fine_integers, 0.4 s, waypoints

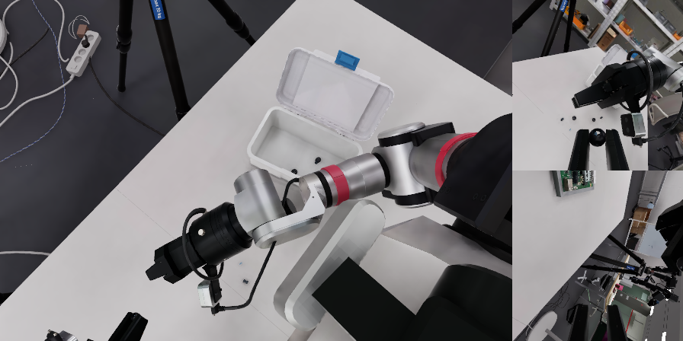R 320 104 223, 40 80 -44, 0 49 87, 16. L 276 184 272, 26 -92 -30, -69 -40 61, 14. Camera 151 19 940, 19 -24 -95, -78 -62 0
32049,10403,22288,2949,23865,14050,1630,27594,18375,27189,18700,-5778,7831,1414

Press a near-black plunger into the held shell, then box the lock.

31882,7073,16121,10521,24842,14739,1764,27650,18365,27204,18695,-5775,7816,0
